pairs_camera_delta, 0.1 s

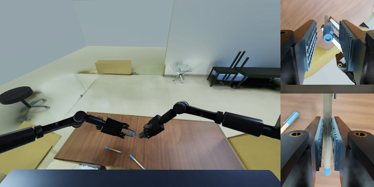R 10 303 687, -56 64 52, 0 -63 78, 9. L -58 279 671, 82 44 36, 40 -90 18, 25. Base. Camera 820, -1 -78 -63

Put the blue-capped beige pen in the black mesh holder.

R: position x=+0 y=+0 z=+0 rotation rx=+0.2 ry=-0.2 rz=-0.2 grip=-2 | L: position x=+2 y=+1 z=+1 rotation rx=-0.3 ry=-0.1 rz=-0.1 grip=-18 | base forward=+0 left=+0 turn_left=+0.0
